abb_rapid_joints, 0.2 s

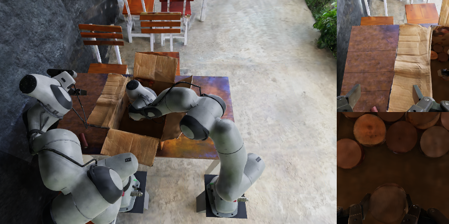R joints 42 39 9 -95 -13 136 58, 457 238 61, 8 -1 -100, 0 -100 1, 60. L joints 22 -41 16 -148 -9 132 42, 379 526 389, 49 -1 -87, -2 -100 0, 87. Camera -188 20 1242, 49 2 -87, 5 -100 0
T_ROB_R: MoveAbsJ [41.7,39.4,9.2,-95.4,-12.6,135.9,57.9], vmax, fine, tool0;
T_ROB_R: g_MoveTo 59.6;
T_ROB_L: MoveAbsJ [22.1,-40.8,15.6,-148.4,-9.1,131.6,41.9], vmax, fine, tool0;
T_ROB_L: g_MoveTo 86.7;

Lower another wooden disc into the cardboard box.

T_ROB_R: MoveAbsJ [43.2,43.8,7.7,-91.5,-13.8,137.5,60.4], vmax, fine, tool0;
T_ROB_R: g_MoveTo 40.0;
T_ROB_L: g_MoveTo 87.1;
